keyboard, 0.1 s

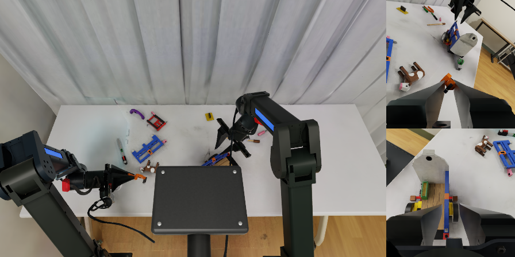R 97 733 355, -54 79 -30, -53 -5 84, 28. L -212 744 261, 93 31 19, 33 -53 -78, 12. Camera 852, 0 85 52, 100 0 0

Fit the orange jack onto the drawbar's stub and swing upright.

L> x12
